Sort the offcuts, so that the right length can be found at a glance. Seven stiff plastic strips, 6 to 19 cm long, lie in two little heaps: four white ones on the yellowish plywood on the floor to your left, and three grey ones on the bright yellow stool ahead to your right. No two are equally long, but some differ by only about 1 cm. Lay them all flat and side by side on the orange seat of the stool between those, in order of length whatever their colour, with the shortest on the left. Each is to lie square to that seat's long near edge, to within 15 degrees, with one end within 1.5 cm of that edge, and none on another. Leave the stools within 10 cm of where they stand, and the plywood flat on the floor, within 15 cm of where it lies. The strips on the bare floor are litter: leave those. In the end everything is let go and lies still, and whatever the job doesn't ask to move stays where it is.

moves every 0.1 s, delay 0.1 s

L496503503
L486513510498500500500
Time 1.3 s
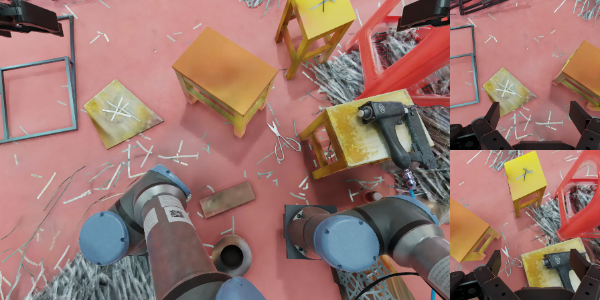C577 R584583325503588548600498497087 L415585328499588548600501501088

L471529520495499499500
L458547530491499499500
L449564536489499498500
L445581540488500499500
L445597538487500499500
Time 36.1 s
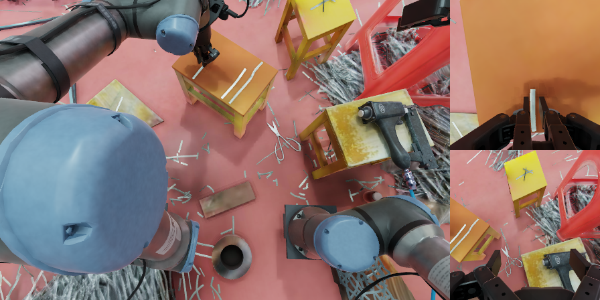C577 R584583325503588548600498497087 L480661364500600500578500438015

hold
hold
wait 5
L488498501500499500500
L457492502500495500500
L419485500500489500500
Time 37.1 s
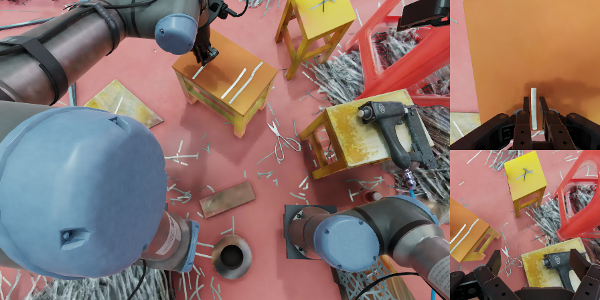C577 R584583325503588548600498497087 L477660365500600500579500438015

L396480495500486500500
L401482488500486500500
L430487488500490500500
L467495492500495500500
L491499498
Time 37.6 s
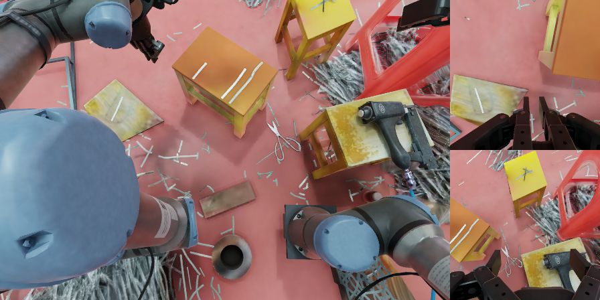C577 R584583325503588548600498497087 L440653363500600500588500453015

hold
hold
hold
L495506503
L481522509500498500500
L460545517499497500500
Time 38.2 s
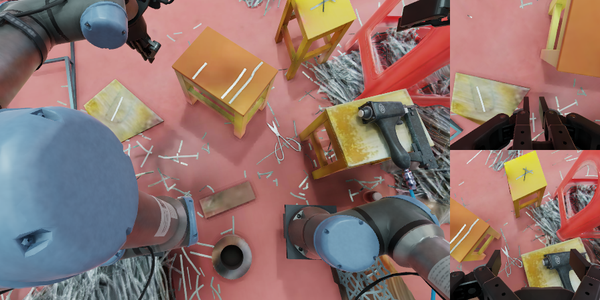C577 R584583325503588548600498497087 L438654363500600500589500454015

L439568520499495500500
L423586517499494500500
L414598507500493500500
L412603496500493500500
L417602483500493500500
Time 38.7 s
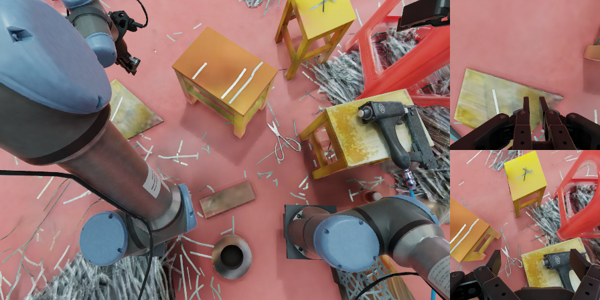C577 R584583325503588548600498497087 L408687371500600500592500462015

L427595474499493499500
L440583469499494499500
L456564472500495499500
L474541480500497500500
L490518490
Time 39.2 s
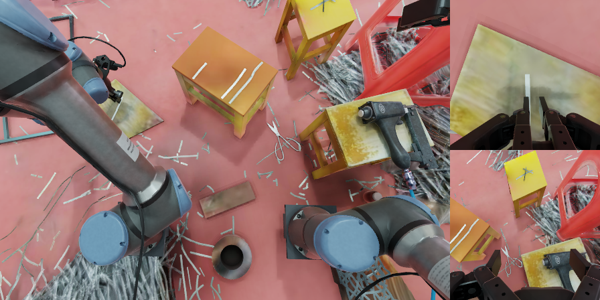C577 R584583325503588548600498497087 L379724361500600500596500471015

L498505497
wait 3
L500504500
L500507500
L500510501
L500508501
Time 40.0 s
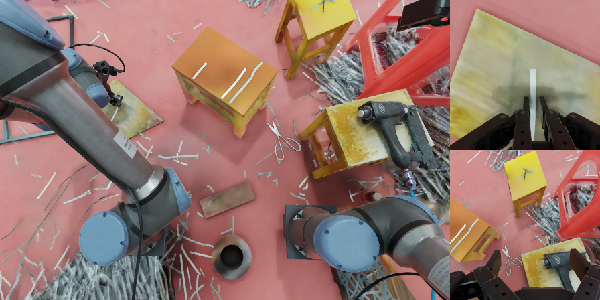C577 R584583325503588548600498497087 L377728359500600500596500471015

L500507500
L500504500
L500503500
hold
hold
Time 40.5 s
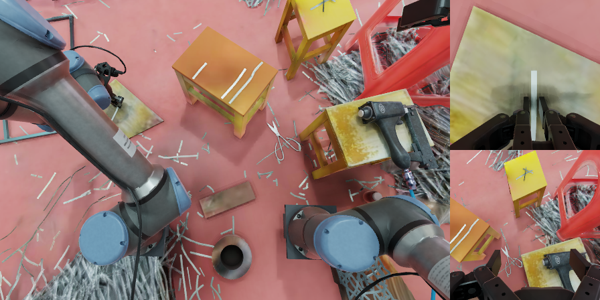C577 R584583325503588548600498497087 L377730359500600500596500471015

L500501500500500500492
L500501500500500500492
L500501500500500500493
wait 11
L500498500
L500496500
L500490500
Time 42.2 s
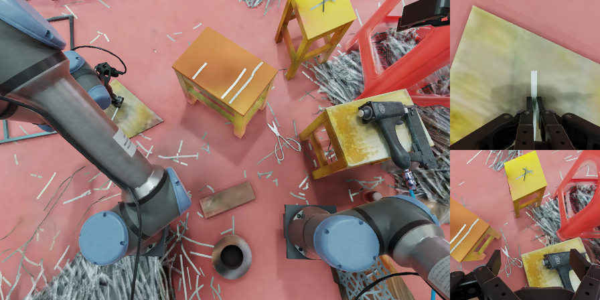C577 R584583325503588548600498497087 L377731359500600500596500471007

L500484501
L500483501
L500489501
L500495500
hold
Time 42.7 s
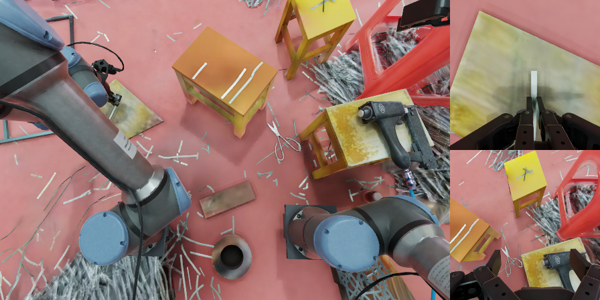C577 R584583325503588548600498497087 L377726359500600500596500471007

hold
L499498501
L499498501
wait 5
L504494502
L513478509500502500500
L528455517500503500500
L544433522500505500500
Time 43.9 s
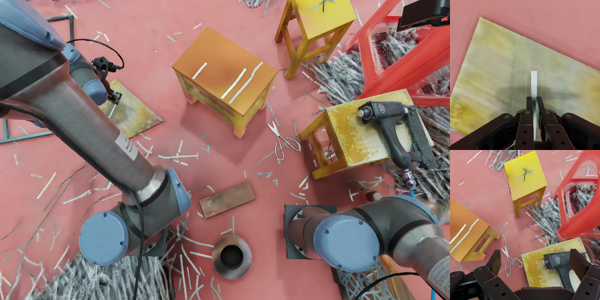C577 R584583325503588548600498497087 L380721361500600500595500470007

L558416521500505500500
L570405515500506500500
L578399505500506500500
L580401494500506500500
L576409484501506500500
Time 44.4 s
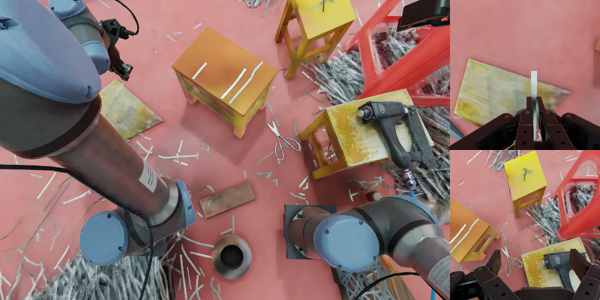C577 R584583325503588548600498497087 L408682366500600499592499462007

L567423478501505500500
L553440477500504500500
L534463483
L515483492
L504497498
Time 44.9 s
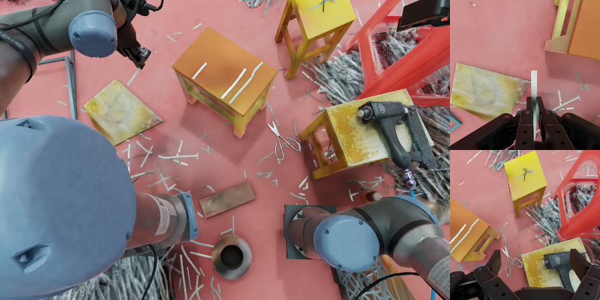C577 R584583325503588548600498497087 L432654357500600500590500456007

hold
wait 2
L509502502500502500500
L532504507500503500500
L565508512500505500500
L595511514500507500500
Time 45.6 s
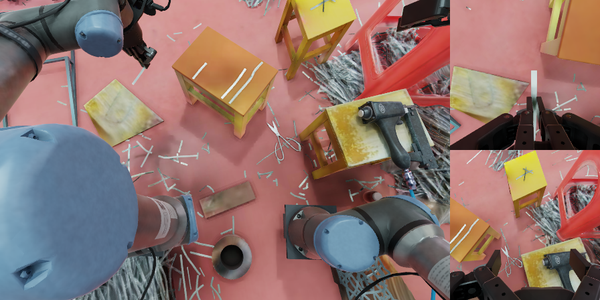C577 R584583325503588548600498497087 L439654358500600500589500454007

L614514508500509500500
L622515498500509500500
L616516488500508500500
L597514484500506500500
L563510486500504500500
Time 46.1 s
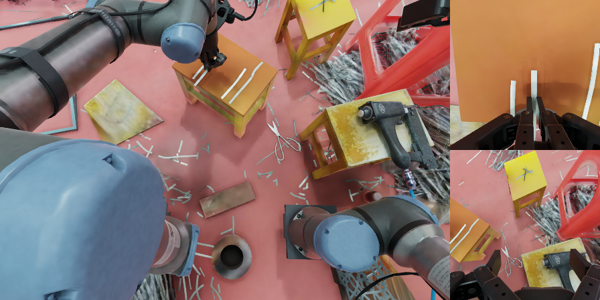C577 R584583325503588548600498497087 L489660357500600500582500443007

L529504493
L507501498
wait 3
L500504501
L500507500
L500509500
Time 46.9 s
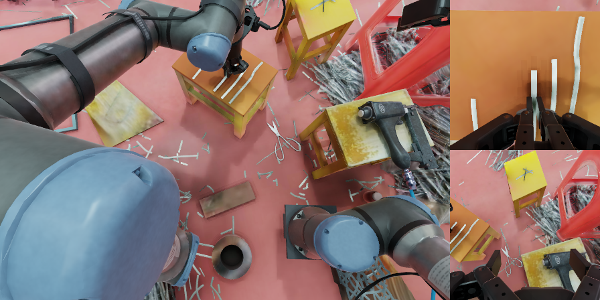C577 R584583325503588548600498497087 L500662354500600500581500441007

L500507499
L500506500
L500505500
L500505499
L500503499
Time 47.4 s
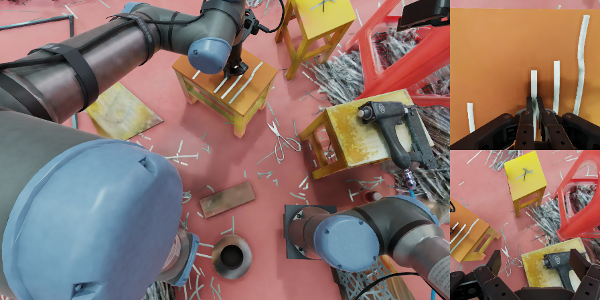C577 R584583325503588548600498497087 L500665354500600500581500441007

L500502499500500500508
L500501499500500500508
L500499499500500500507
L500497500
L500491500500500500540
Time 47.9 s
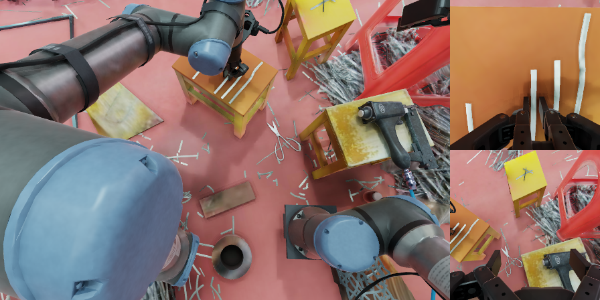C577 R584583325503588548600498497087 L500665354500600500581500442015

L500485501500500500540
L500485500500500500540
L500491501500500500540
L500496501501500500540
L500498501501500500536
